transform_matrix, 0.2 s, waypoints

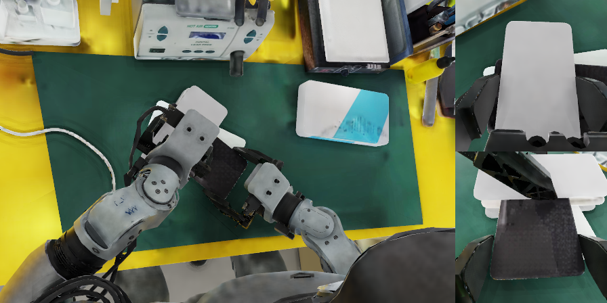R 180 5 34, 50 67 -54, 80 -60 -1, 78. L 240 69 46, 61 -43 -66, -56 -83 1, 70. Camera 135 208 684, 11 -30 -95, 0 -95 30
right matrix: 0.332 0.800 0.500 0.180 0.431 -0.600 0.674 0.005 0.839 -0.008 -0.544 0.034; gripper: 0.078
left matrix: 0.552 -0.563 0.615 0.240 -0.369 -0.826 -0.426 0.069 0.748 0.009 -0.664 0.046; gripper: 0.070

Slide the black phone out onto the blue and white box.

right matrix: 0.324 0.800 0.505 0.160 0.422 -0.600 0.680 -0.024 0.846 -0.007 -0.532 0.041; gripper: 0.038
left matrix: 0.552 -0.563 0.615 0.239 -0.368 -0.827 -0.426 0.069 0.748 0.009 -0.663 0.046; gripper: 0.029
